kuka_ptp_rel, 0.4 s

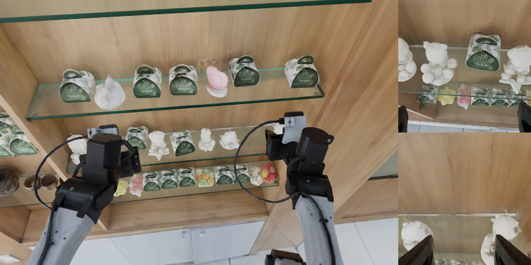R joints -16 54 43 -10 -18 -5, 337 -274 158, 94 4 -33, 4 -100 -3, 50. L joints -19 59 60 -40 -21 -14, 308 184 159, 80 9 -59, 9 -100 -2, 92. Camera -118 1 761, 62 -7 -78, -11 -99 0

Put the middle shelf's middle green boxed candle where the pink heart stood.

R: PTP_REL {A1 1.16, A2 2.23, A3 10.01, A4 -8.01, A5 -5.92, A6 -2.06}
R: GRIP(49.1)
L: PTP_REL {A1 -8.76, A2 0.48, A3 -6.96, A4 11.34, A5 -9.33, A6 -3.60}
L: GRIP(91.0)
